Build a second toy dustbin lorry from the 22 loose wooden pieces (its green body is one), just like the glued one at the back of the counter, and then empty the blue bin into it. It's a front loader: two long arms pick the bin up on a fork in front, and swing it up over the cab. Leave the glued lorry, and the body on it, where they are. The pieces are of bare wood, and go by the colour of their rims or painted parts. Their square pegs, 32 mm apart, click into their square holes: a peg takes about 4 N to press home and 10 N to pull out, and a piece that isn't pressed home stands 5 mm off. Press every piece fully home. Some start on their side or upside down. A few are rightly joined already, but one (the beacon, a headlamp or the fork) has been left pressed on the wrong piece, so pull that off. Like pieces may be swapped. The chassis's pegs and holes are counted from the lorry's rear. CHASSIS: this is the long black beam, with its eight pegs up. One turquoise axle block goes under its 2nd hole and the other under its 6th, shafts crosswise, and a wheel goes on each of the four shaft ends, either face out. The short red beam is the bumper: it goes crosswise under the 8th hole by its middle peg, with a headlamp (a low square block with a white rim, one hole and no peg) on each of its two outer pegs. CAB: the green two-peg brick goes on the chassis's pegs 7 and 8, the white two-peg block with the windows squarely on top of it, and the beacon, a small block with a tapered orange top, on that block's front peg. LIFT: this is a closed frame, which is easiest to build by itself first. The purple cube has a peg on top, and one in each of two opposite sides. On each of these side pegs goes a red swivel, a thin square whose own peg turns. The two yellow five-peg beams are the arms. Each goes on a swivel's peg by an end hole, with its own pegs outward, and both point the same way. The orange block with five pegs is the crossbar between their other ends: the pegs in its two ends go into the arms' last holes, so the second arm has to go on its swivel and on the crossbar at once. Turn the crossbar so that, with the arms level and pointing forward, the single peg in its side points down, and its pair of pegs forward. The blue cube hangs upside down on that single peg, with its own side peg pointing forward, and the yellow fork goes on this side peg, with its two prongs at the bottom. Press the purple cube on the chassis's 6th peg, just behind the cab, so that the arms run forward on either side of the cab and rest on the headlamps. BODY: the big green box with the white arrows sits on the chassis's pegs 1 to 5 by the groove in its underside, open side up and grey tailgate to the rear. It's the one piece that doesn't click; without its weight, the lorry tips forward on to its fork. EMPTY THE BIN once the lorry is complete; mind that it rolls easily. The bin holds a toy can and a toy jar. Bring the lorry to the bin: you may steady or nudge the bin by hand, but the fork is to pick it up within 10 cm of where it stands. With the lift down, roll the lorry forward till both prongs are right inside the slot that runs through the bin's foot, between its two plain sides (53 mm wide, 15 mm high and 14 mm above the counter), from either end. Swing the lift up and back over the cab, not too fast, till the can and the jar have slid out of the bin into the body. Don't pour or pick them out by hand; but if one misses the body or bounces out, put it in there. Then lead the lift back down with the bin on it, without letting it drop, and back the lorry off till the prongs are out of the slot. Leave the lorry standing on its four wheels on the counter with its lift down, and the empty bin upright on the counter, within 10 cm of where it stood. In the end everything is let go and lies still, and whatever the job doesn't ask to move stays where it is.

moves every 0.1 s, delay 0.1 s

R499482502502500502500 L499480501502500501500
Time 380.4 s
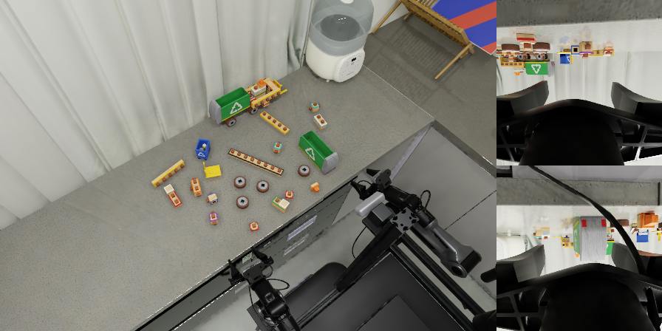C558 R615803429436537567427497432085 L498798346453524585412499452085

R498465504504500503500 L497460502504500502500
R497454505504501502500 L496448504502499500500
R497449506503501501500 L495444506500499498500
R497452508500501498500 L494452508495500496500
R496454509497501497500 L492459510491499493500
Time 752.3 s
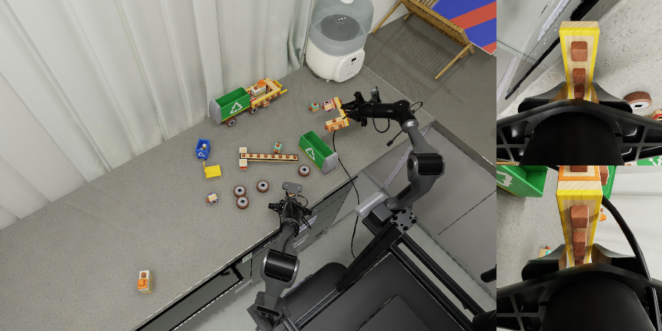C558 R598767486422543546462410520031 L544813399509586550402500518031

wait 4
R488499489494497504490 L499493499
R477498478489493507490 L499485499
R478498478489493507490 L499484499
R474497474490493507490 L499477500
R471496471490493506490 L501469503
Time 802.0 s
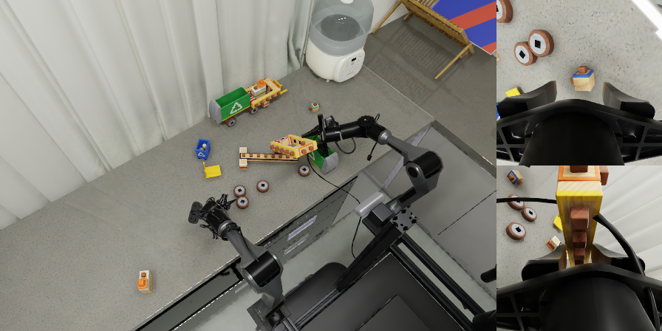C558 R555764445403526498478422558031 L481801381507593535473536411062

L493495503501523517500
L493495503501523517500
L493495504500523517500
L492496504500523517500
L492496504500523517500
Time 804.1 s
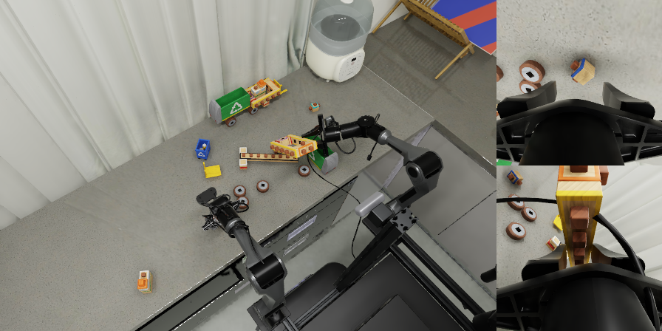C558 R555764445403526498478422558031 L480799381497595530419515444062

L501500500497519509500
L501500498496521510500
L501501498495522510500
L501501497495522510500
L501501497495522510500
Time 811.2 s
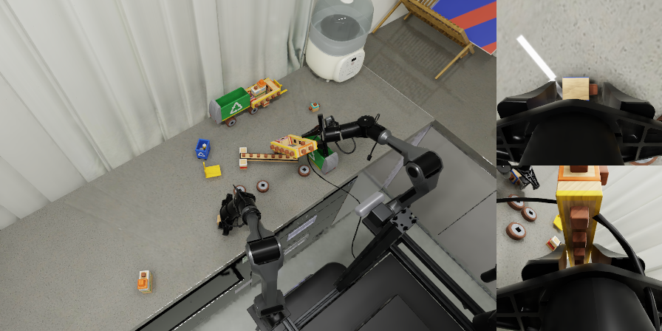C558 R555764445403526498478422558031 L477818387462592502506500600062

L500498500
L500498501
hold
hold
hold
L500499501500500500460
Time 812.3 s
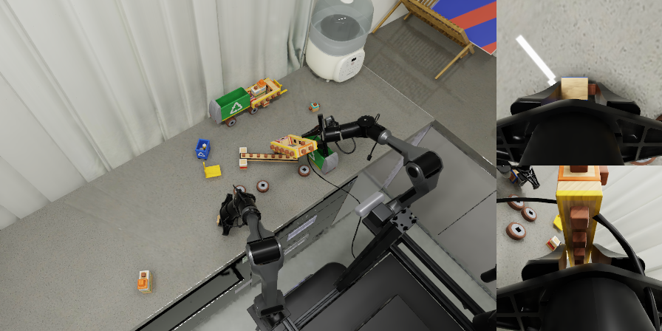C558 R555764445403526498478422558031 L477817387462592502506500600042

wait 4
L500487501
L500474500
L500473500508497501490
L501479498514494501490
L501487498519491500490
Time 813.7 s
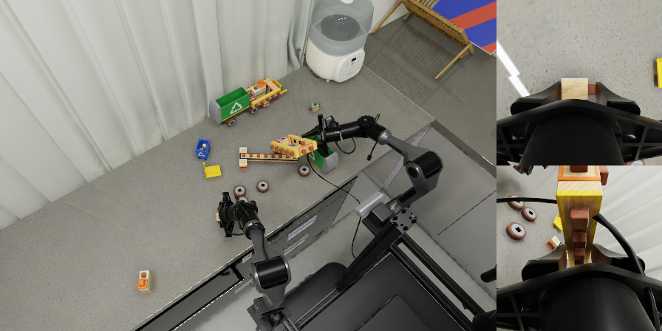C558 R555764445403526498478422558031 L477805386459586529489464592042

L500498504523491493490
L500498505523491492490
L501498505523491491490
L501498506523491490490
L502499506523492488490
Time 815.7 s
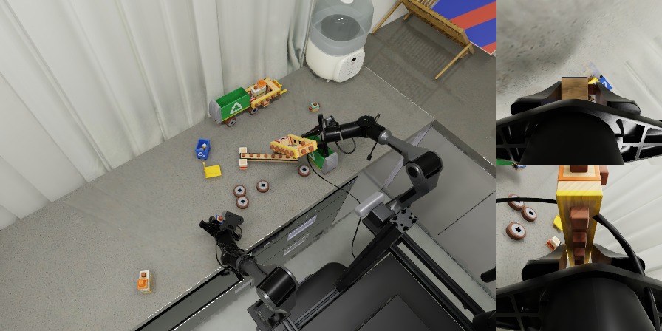C558 R555764445403526498478422558031 L474806382476553581413450507042

L504502507518495474490
L504502507518495474490
L504502507517495474490
L504502506517495473490
L503502506516496475490
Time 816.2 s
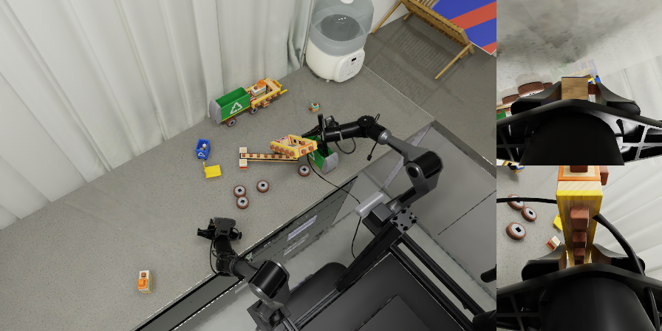C558 R555764445403526498478422558031 L474810382483548586403475495042

L504501507515496476490
L504499507513497480490
L504496507511498486490
L503494506509499491490
L502492506508499494490
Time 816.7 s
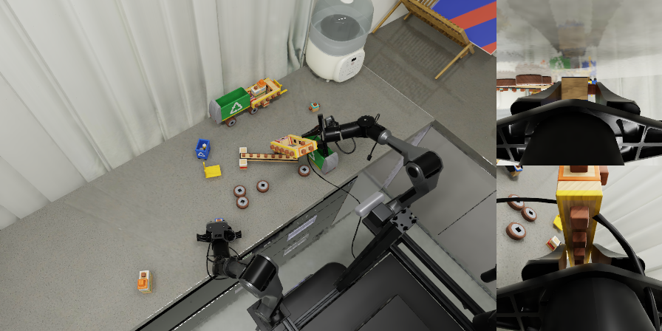C558 R555764445403526498478422558031 L474812382488544589401495489042

L502492506508499495490
L502492507508499496490
L502492507508499496490
L501492506507499497490
L501493504506500497490
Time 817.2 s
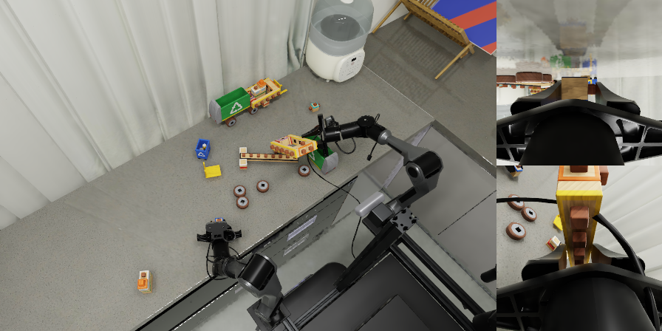C558 R555764445403526498478422558031 L475812383489541590401498489042

L501495503504500499490
L501497501
hold
hold
hold
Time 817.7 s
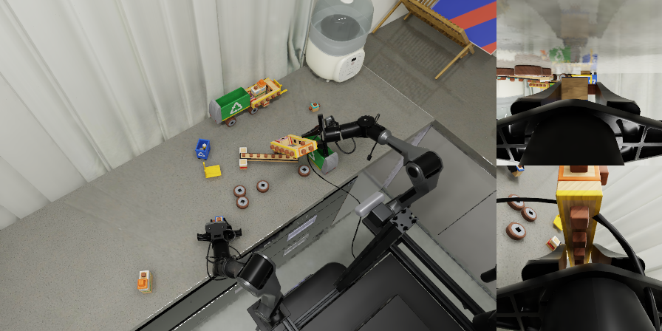C558 R555764445403526498478422558031 L475811383489538592401500488042

hold
L500504501
L500508501
L500510500
L501509500
L501508501
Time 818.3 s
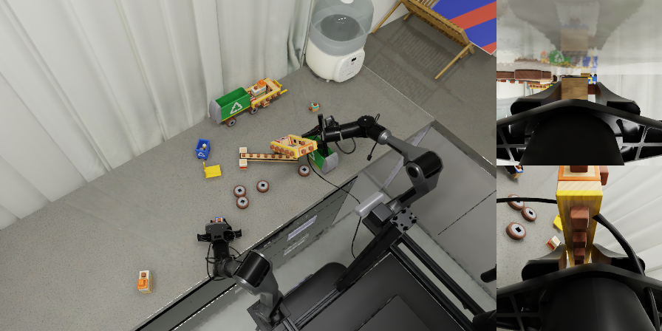C558 R555764445403526498478422558031 L475813383489538592401500488042

L501508501
L501509501
L501506501
L502502501
L502501500
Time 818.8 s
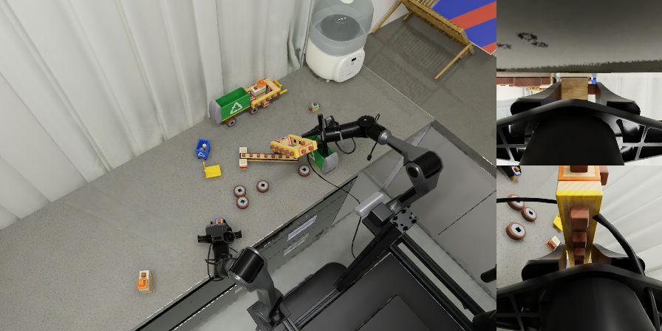C558 R555764445403526498478422558031 L474816384489538592401500488042

L502501500
L502500500
L502500500
L502501500
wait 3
L501500500500501500522
L501500500500501500522
L501500500500500500518
hold
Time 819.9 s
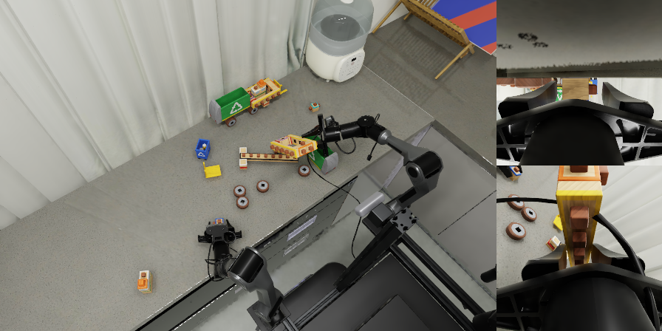C558 R555764445403526498478422558031 L475816384489538592401500488062

hold
hold
hold
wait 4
L500491493500500500492
L501482485500500500492
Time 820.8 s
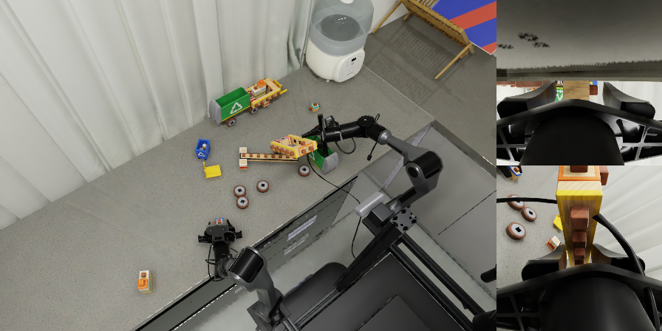C558 R555764445403526498478422558031 L475816383489538592401499488059

L502476480499500500500
L503477477497500501500
L503484482494500508500
L501490488492499514500
L499495492490499519500
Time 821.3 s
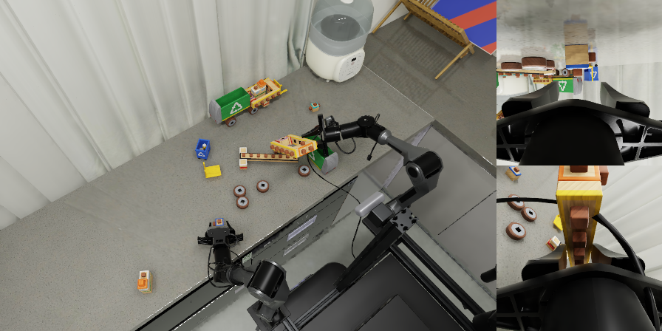C558 R555764445403526498478422558031 L477804377487536592401490490055

L498497494489499521500
L497498494489499521500
L497499494489498521500
L497500493488498520500
L496500493487498520500
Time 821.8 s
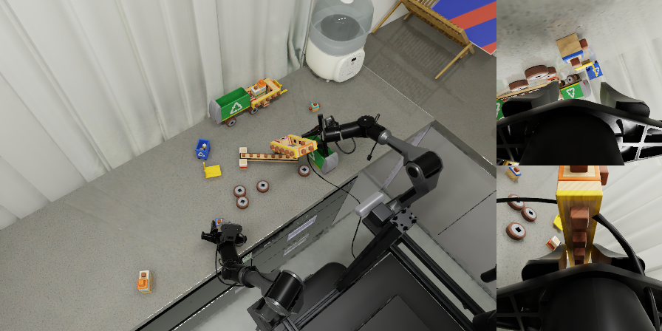C558 R555764445403526498478422558031 L479800377479542588409458498055

L496501493486499519500
L497502493486499518500
L497503494485500518500
L497503494484500518500
L497503494483501517500
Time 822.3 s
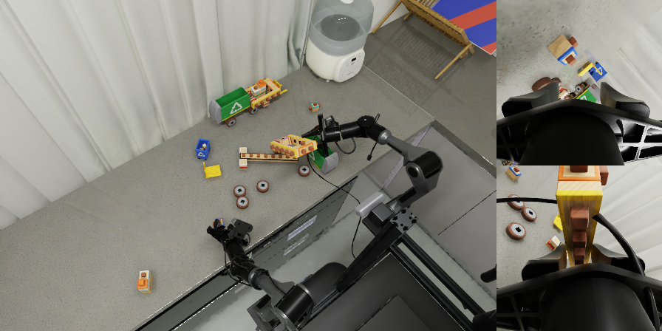C558 R555764445403526498478422558031 L481799375470549581427433514055

L497502494482501517500
L497500495483502515500
L497501495482503514500
L498501495481503513500
L498501495480504513500
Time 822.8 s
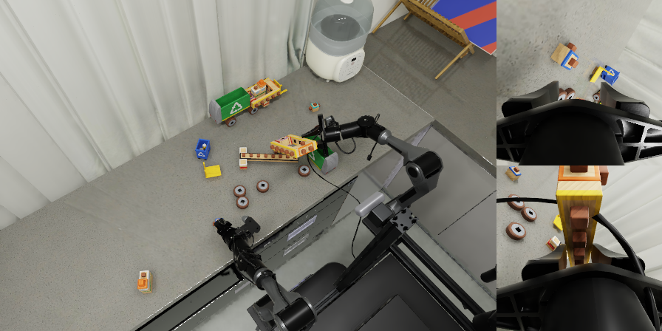C558 R555764445403526498478422558031 L484799374465558574442425532055

L497502495478505513500
L497503494477506512500
L499504494475506510500
L501506494475506508500
L501508493474506506500
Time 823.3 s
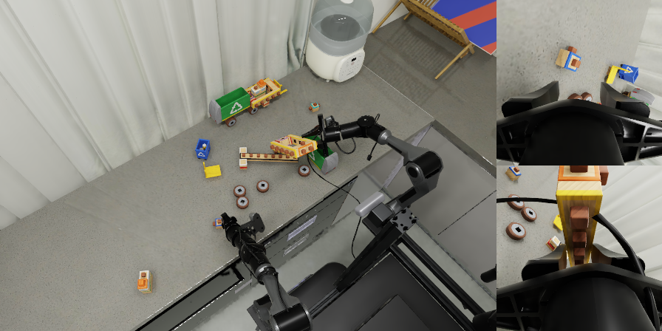C558 R555764445403526498478422558031 L486798374463570562460428557055

L500510493473507505500
L500511492473507504500
L501511492473508503500
L501511491472508501500
L500511490472508500500
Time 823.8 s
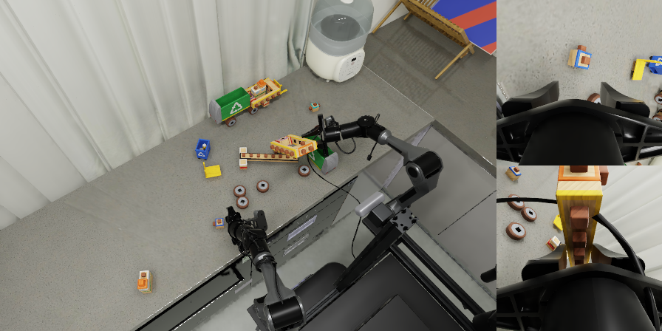C558 R555764445403526498478422558031 L488799374468585542473450582055

L500512489471508499500
L501513488471508497500
L501513487472508495500
L501514485472508494500
L499511484478505496500
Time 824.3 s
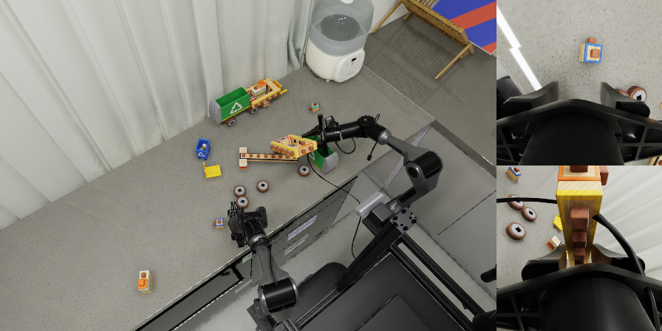C558 R555764445403526498478422558031 L490802375477595522484474595055

L498511483479504495500
L498511482479503494500
L499511482479503494500
L499509481482502496500
L499506481486500498500
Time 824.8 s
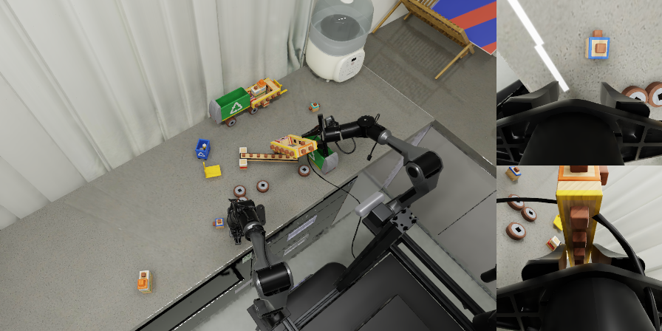C558 R555764445403526498478422558031 L490805375485598509490490599055

L498503481489499499500
L498502481490498499500
L498502481490498499500
L498502481490498499500
L499502483491498499500
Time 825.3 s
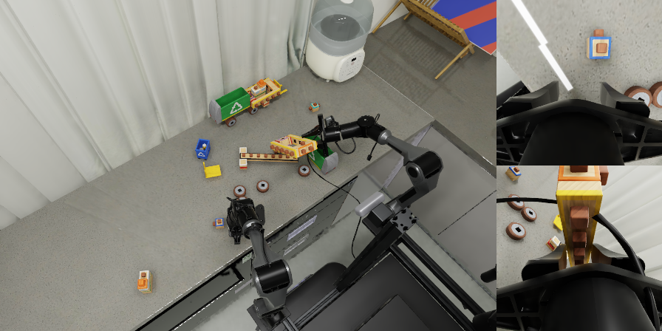C558 R555764445403526498478422558031 L490806374486599506489492599055

L500502486493499499500
L500501490495499500500
L499501493496500500500
L499500496
hold
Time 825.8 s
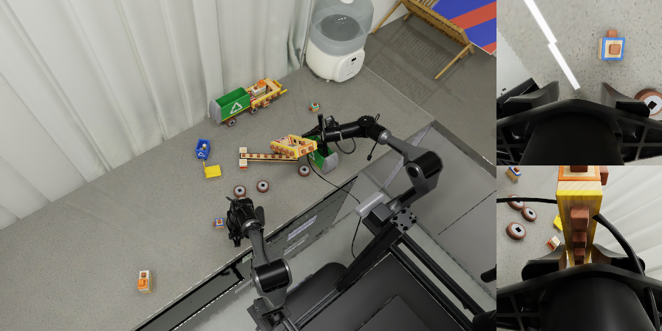C558 R555764445403526498478422558031 L490806371487599500488499599055

hold
hold
hold
L489500510
L477500519500501500500
L469499526501502501500
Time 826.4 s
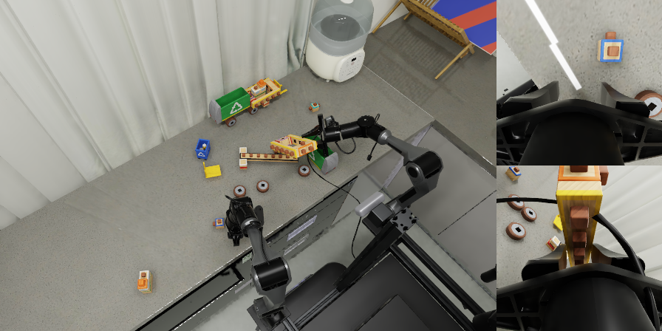C558 R555764445403526498478422558031 L487806374487599499489499599055

L469499526
L479498518
L486505513501502500500
L490511509
L493511508
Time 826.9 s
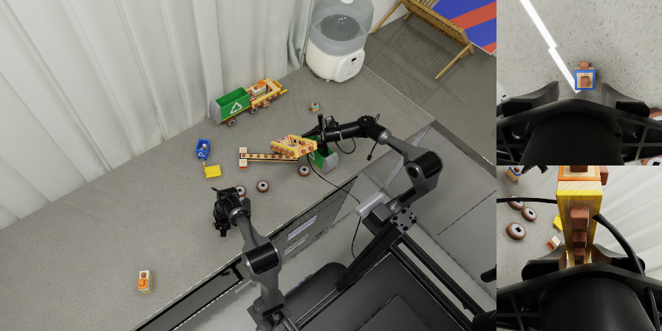C558 R555764445403526498478422558031 L477809380487599497491502600055

L495510507
L497508506503500500500
L499508504503500500500
L500509502
L501506502
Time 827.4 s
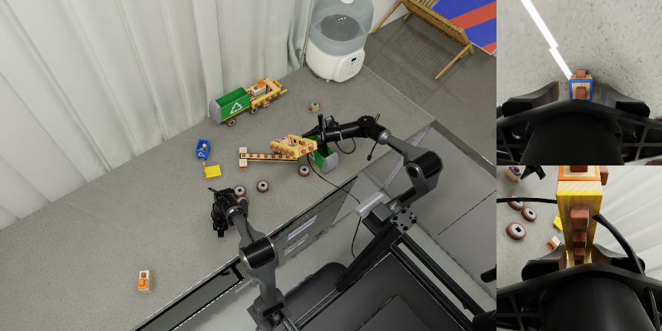C558 R555764445403526498478422558031 L475814382487599497491502600055

L501506502
L501506501
L501507501
L501506501
L501503501
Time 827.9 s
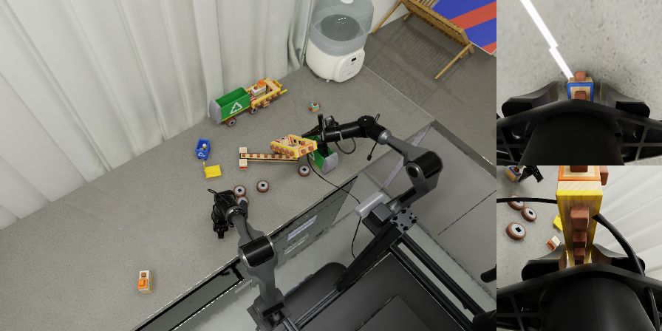C558 R555764445403526498478422558031 L475817382487599497492501600055

hold
hold
hold
L500498501
L500497501
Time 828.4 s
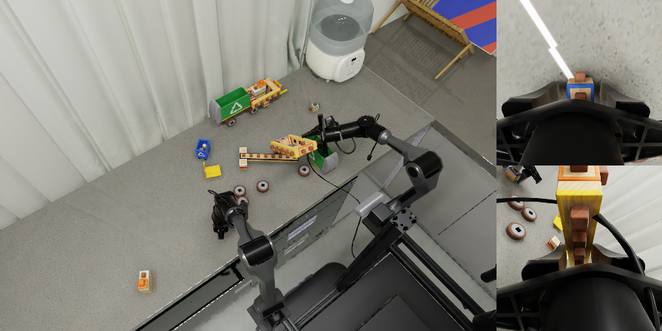C558 R555764445403526498478422558031 L475818382487599498492501600055

L500497501
L500497500
hold
hold
hold
